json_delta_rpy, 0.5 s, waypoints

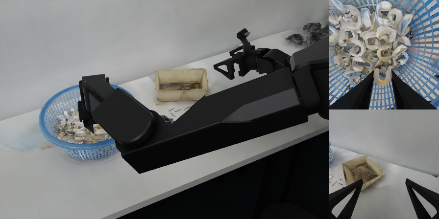R 445 -225 113, 94 1 -35, 1 -100 1, 99. L 571 236 66, 13 -10 -99, -64 -77 0, 38. Camera -98 795 839, 48 -61 -64, -79 -62 0

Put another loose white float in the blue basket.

{"left": {"position": {"x": -0.4, "y": -2.5, "z": 0.6}, "rotation": {"roll": -0.1, "pitch": -0.1, "yaw": -0.3}, "grip": 0.18}}
